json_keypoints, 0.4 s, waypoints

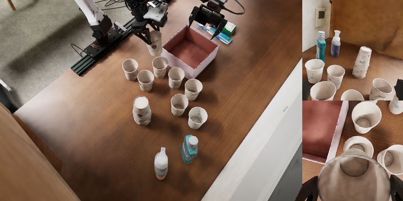R 262 -186 215, 45 8 -89, 24 -97 3, 71. L 405 -71 248, 23 -97 -2, -95 -23 19, 92. Camera 665 -661 871, -30 35 -89, 76 65 0
{"right": {"points": [207.3, -195.9, 321.5, 250.5, -141.6, 213.4, 272.8, -230.0, 216.4]}, "left": {"points": [376.6, 45.8, 250.6, 351.6, -83.9, 258.8, 457.8, -57.8, 237.2]}}

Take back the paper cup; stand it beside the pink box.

{"right": {"points": [199.8, -193.3, 299.7, 214.0, -146.3, 182.2, 238.5, -228.3, 183.5]}, "left": {"points": [375.4, 45.5, 252.4, 350.3, -84.5, 250.8, 459.3, -57.0, 249.8]}}
